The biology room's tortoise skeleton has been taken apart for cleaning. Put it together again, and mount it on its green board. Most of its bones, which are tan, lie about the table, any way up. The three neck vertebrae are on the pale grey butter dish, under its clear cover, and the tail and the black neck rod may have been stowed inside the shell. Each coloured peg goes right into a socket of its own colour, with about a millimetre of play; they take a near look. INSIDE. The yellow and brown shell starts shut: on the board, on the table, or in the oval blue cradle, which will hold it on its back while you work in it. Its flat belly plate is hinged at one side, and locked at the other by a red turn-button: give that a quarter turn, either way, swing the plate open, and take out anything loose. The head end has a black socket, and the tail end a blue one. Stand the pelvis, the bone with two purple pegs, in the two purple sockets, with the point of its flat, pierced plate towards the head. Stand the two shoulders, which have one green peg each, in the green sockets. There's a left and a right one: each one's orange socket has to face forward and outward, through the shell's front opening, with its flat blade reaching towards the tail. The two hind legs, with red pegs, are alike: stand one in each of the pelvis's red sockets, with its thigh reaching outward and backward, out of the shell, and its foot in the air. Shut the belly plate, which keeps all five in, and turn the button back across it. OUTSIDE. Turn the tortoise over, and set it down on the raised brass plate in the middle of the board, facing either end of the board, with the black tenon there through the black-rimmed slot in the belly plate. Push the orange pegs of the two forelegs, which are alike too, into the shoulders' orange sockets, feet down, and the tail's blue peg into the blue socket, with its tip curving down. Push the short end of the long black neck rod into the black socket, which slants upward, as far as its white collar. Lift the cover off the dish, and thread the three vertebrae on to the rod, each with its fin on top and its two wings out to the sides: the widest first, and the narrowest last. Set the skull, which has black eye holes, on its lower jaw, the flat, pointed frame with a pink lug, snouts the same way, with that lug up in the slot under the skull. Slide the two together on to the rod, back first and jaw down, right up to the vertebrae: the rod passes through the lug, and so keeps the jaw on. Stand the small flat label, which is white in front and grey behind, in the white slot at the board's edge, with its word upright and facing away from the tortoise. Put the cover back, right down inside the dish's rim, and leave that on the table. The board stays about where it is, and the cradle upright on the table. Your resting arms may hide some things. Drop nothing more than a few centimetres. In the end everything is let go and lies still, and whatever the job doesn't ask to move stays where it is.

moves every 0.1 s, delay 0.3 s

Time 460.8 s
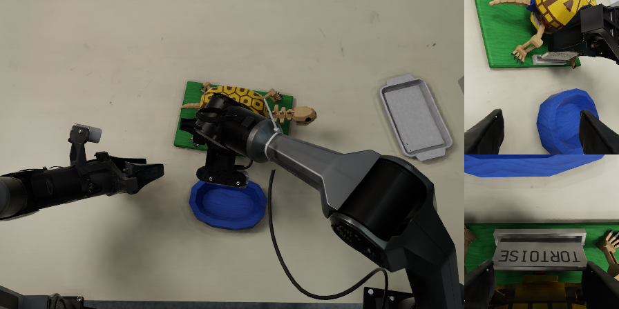C571 R495706330504597526402498520069 L462697313579550535561431461059

hold
R499499501500500500490
R499502501
R499504502501500500504
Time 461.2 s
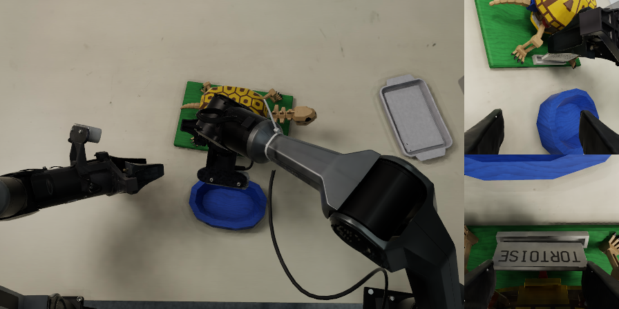C571 R496707329504597525402499520069 L462697313579550535561431461059

R499504502
R499505502501499499490
R500505501
R501506500500500499504
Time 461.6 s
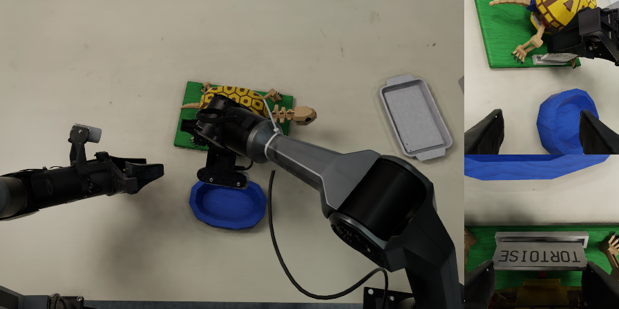C571 R495707330504597526402499520069 L462697313579550535561431461059

R500504498
R499503497500500500490
R500503497
R500503497500499499504
